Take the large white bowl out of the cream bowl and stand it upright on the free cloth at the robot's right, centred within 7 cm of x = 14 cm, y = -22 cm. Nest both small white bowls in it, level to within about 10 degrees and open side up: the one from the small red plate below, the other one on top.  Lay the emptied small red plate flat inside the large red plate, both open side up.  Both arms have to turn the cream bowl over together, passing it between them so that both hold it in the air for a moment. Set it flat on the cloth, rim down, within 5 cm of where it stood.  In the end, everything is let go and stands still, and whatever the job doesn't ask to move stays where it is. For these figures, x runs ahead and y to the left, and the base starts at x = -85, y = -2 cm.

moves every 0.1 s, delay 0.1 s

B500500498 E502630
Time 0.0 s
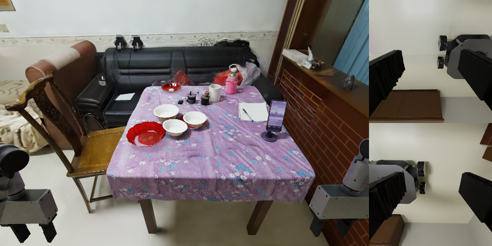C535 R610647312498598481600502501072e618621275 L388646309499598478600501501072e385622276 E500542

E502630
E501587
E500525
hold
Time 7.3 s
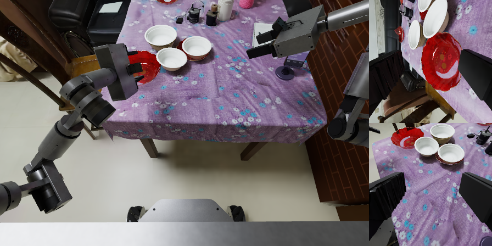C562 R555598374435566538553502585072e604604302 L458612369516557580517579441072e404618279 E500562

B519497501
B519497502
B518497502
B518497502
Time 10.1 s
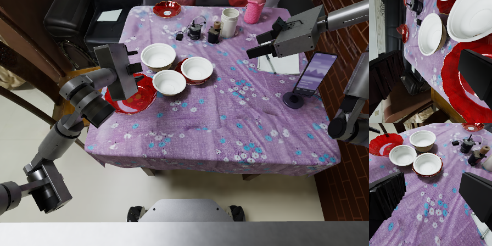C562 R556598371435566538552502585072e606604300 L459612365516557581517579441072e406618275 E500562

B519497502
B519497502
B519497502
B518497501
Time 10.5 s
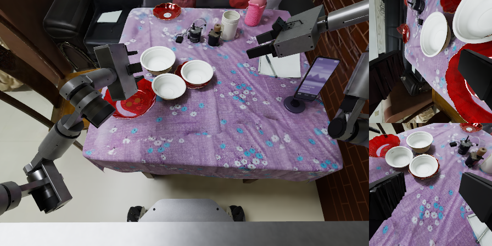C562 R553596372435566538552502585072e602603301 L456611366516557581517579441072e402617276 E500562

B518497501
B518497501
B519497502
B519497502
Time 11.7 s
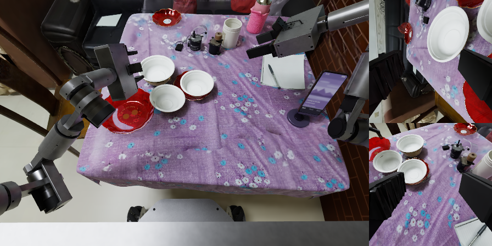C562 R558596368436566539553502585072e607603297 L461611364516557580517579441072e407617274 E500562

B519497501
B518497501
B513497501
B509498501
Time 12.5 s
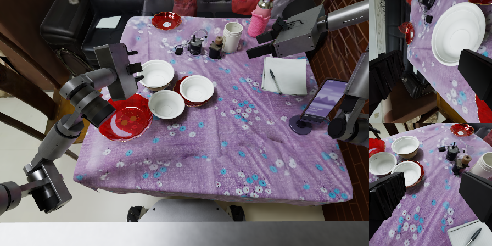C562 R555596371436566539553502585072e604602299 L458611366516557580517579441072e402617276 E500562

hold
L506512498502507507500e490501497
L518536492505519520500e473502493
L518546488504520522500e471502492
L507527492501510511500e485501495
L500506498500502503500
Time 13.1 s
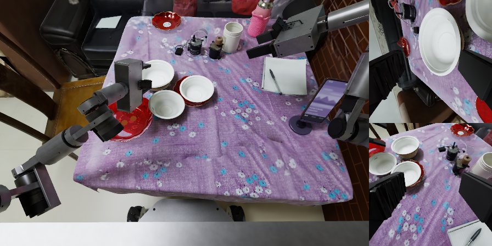C562 R555596371436566539553502585072e604602299 L464624363521558579485582444072e396617274 E500562

hold
hold
hold
hold
L500504500500500499465
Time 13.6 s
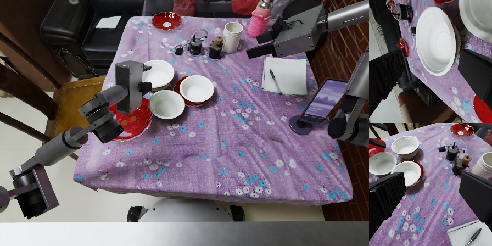C562 R555596371436566539553502585072e604602299 L464624363521558579485582444072e395617273 E500562

L500507500500500499465
L499509500500500500489
L499509500
L499509499
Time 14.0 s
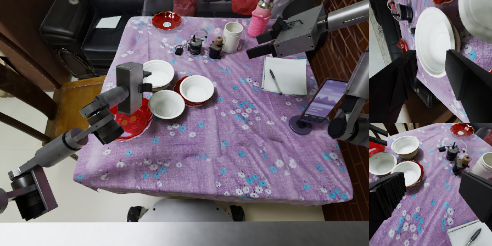C562 R555596371436566539553502585072e604602299 L464626363522557579485582445036e394617273 E500562

L500509499e492499502
L501510502e492498504
L501511506
L500511505
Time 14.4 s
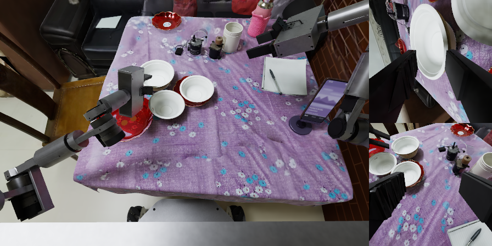C562 R555596371436566539553502585072e604602299 L464630364521557579485582445036e392617273 E500562

L501508506
L502507507
L500506503500499500481
L499505498500499500481
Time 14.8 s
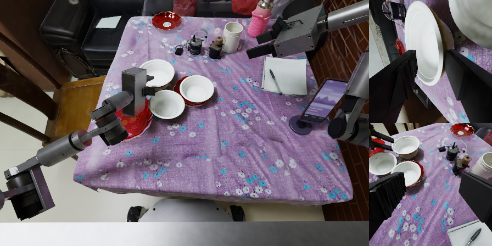C562 R555596371436566539553502585072e604602299 L465634366521557579485582445022e391617273 E500562

L499506496500500500486
L499507496500500500490e493499499
L499504497500500500492e494499501
L499501499500500500494
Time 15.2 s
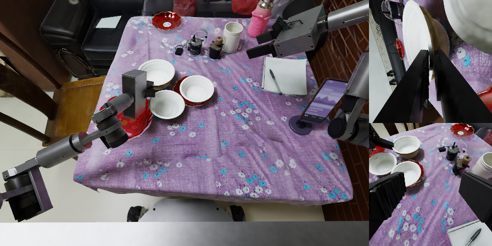C562 R555596371436566539553502585072e604602299 L465635365521556580486583446006e391617272 E500562

L499500500500500500495
L500500500500500500495
L500501500500500500496
L500480500
L500459500
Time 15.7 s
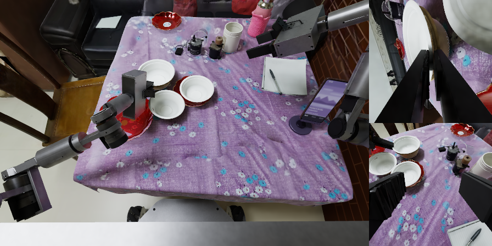C562 R555596371436566539553502585072e604602299 L464634364521557579485582445006e391617273 E500562

L501451500
L501450501
L502471501
L502491501
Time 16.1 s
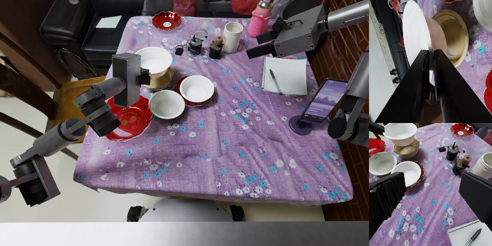C562 R555596371436566539553502585072e604602299 L464614365521556580486583446006e395614281 E500562

hold
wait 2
L508499499500501499496e502499502
L529498495500505498496e508496509
L555497488501509496496e515491516
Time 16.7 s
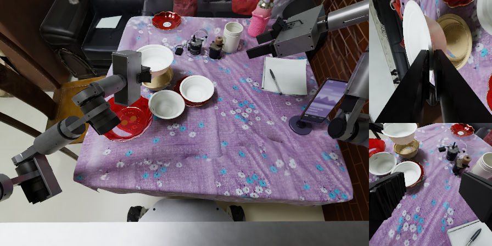C562 R555596371436566538553502585072e604602299 L467615364523557579485582445006e397613283 E500562

L576496481501512495496e523486523
L588498473501515496496e529480528
L592500466501516497496e533475530
L588505462501515498496e536470530
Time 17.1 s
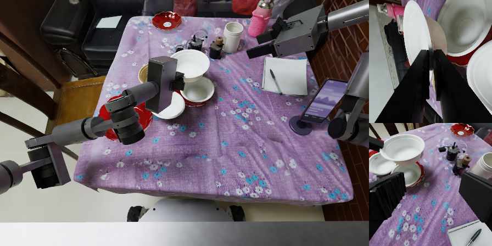C562 R555596371436566539553502585072e604602299 L500615355541554573481584449006e407607292 E500562

L579511463502513500496e537466528
L566516469502511502496e537464524
L552518477503509503496e534463520
L538518488504506503496e531464516
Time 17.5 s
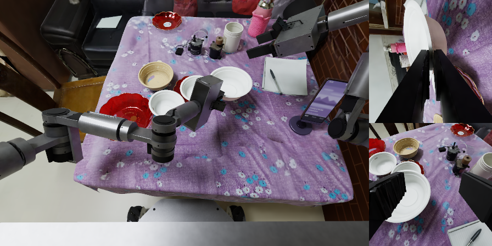C562 R555596371436566539553502585072e604602299 L532621341554553565473584454005e421593303 E500562

L527516498504503503496e527467512
L518511505504501503496e522472508
L511507507503500502497e516479505
L506503506e509488503
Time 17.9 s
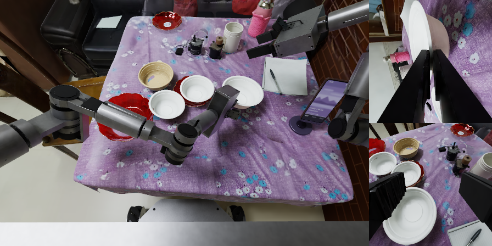C562 R555596371436566539553502585072e604602299 L542628340554553566468585459005e432581308 E500562

L502500503e503495501
hold
hold
hold
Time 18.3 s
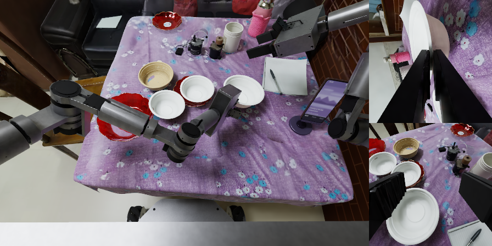C562 R555596371436566539553502585072e604602299 L543628341554552566467585459005e434579308 E500562

hold
L501506500503500498497
L501512500505500496497
L499516499504500496497
L499515500504500496497
L500514500504500496497
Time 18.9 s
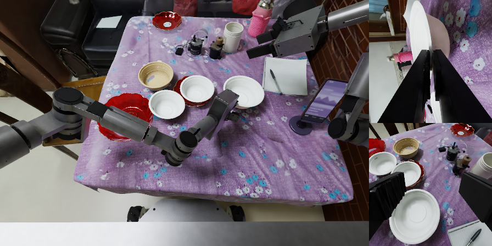C562 R555596371436566539553502585072e604602299 L543632341557545569472589464004e433583306 E500562

L500511499502500498497
L499509499
L500504500500500500519
L500501500500500500519e502497501
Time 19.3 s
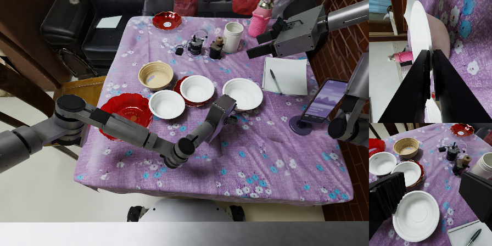C562 R555596371436566539553502585072e604602299 L543636341558542570475591467014e433586304 E500562

L500500500500500500508
hold
hold
hold
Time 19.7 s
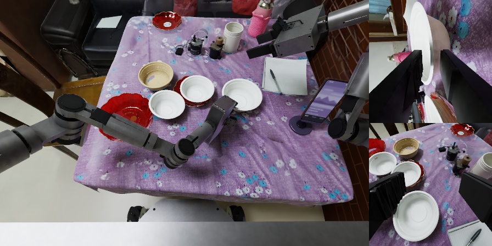C562 R555596371436566539553502585072e604602299 L544637341558542570475591467023e433585304 E500562

L496498496
L493495492
L493495492
L497484495500500500514
L499472499500500500514
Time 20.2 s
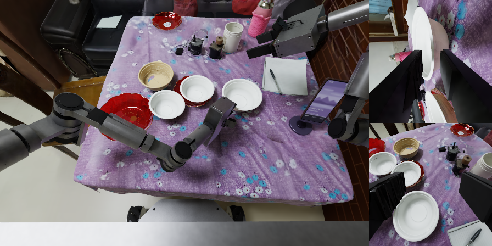C562 R555596371436566539553502585072e604602299 L542634338558542570475591467028e431585305 E500562

L501467500
L500467501
L500481500
L501494500e502493503
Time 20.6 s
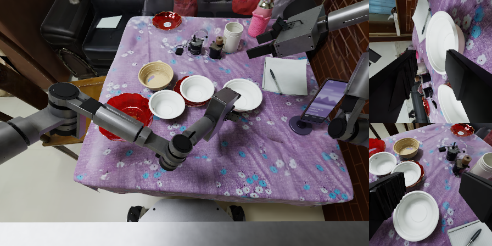C562 R555596371436566539553502585072e604602299 L542620338558541570475591467037e431580309 E500562

Le503495501
hold
hold
hold
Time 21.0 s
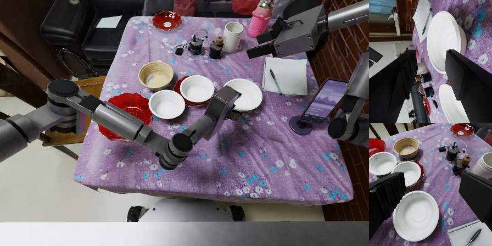C562 R555596371436566539553502585072e604602299 L541622337558542570475591466037e431579309 E500562

L490501507498496501500e498500501
L466504519492486503500e493500503
L440510526486477506500e488500505
L427513520483474510500e486500506
L431513509483478511500e487500506
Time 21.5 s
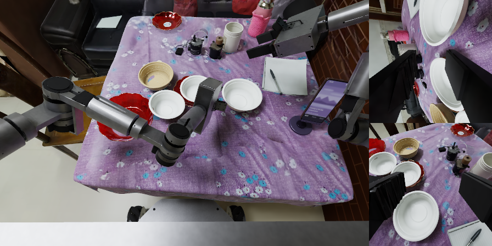C562 R555596371436566539553502585072e604602299 L518625347531559575480581445036e428578311 E500562

L456508501488487507500e489500504
L483503500495496502500e495500502
L497501499
hold
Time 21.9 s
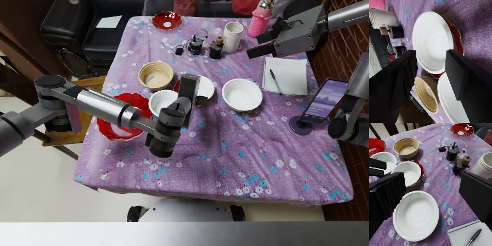C562 R555596371436566539553502585072e604602299 L507627347519568571483574434036e424578312 E500562

hold
hold
L500506500
L500512500
L499515500501499501500
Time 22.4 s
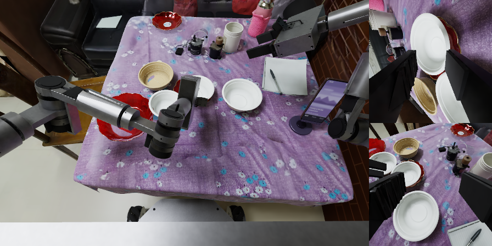C562 R555596371436566539553502585072e604602299 L507628346520568570482573434036e424579312 E500562

L499515500
L500509499
L500508502
L501511504
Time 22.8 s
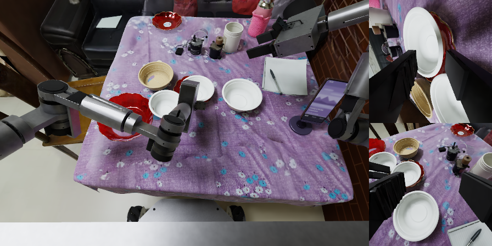C562 R555596371436566539553502585072e604602299 L507634347518568571482574435036e424581311 E500562

L500512505
L501511507
L502510509
L502508508
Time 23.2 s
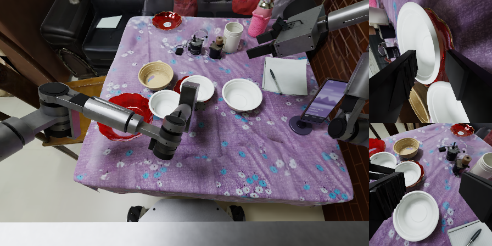C562 R555596371436566539553502585072e604602299 L507638350518568571483574435036e424582310 E500562

L501505503500500500482
L499503499500500500482
L499503497500500500486
L499503497500500500490
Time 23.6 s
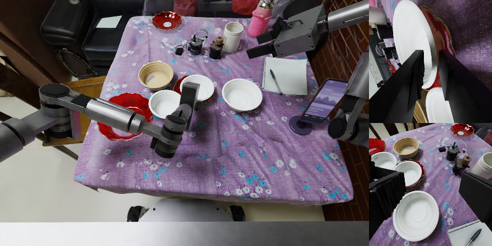C562 R555596371436566539553502585072e604602299 L507640351518568571483574435010e424582310 E500562

L500502499500500500490e500496502
L500501500500500500492e501495503
L500500500500500500494
L500500500500500500494
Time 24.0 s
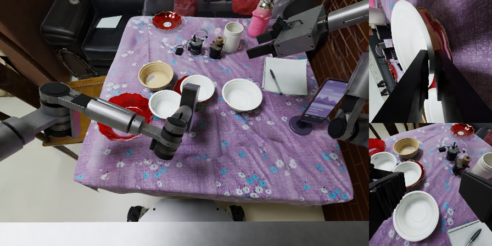C562 R555596371436566539553502585072e604602299 L508640350519567572483574435007e425581311 E500562

L500500500500500500494
L500480500
L500459500
L502450501
L501451501
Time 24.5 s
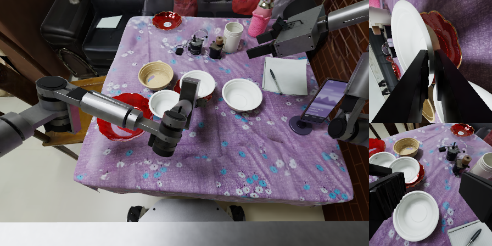C562 R555596371436566539553502585072e604602299 L507630349518568571482573435007e425578312 E500562

L501471501
L501491500
hold
hold
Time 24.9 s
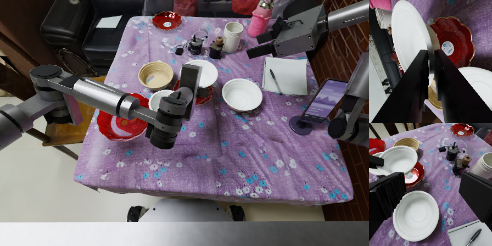C562 R555596371436566539553502585072e604602299 L508620350519567572483574435007e426572315 E500562

hold
L509500500499503501494e504496500
L532500498497510503494e516487499
L557496495497517504494e529476497
L571489492497521503494e536468494
L573482491498521501494e535466492
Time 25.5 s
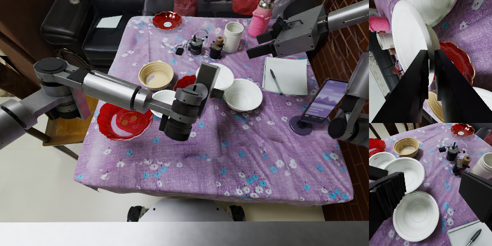C562 R555596371436566539553502585072e604602299 L525620348528572564467569436007e433567314 E500562

L562477492500517499494e530470490
L540482495500511498494e518481493
L516491498500504499494e507492497
L502498500
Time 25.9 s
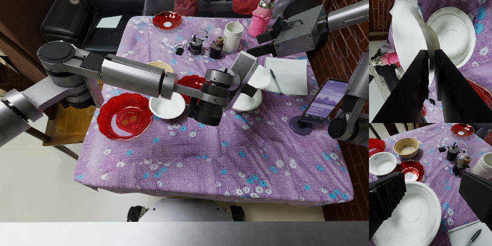C562 R555596371436566539553502585072e604602299 L547613345542572555455569444007e444556311 E500562

hold
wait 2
L501505500
L501512500
L500514500
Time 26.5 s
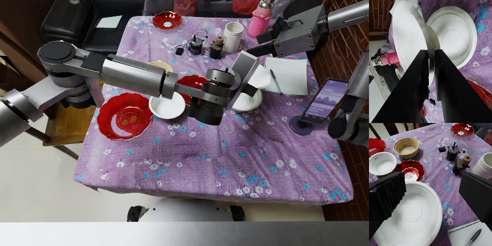C562 R555596371436566539553502585072e604602299 L547615345542572555455569444007e444557310 E500562

L500515499501499500494
L500515500
L500515500e501500499
L499510500e501496501
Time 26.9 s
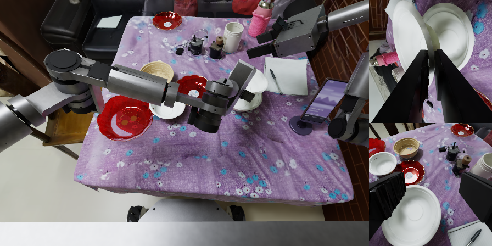C562 R555596371436566539553502585072e604602299 L547621345541572556455570444007e445560309 E500562

L499509501501499500494
L500513500
L500515499
L500515499500500499494
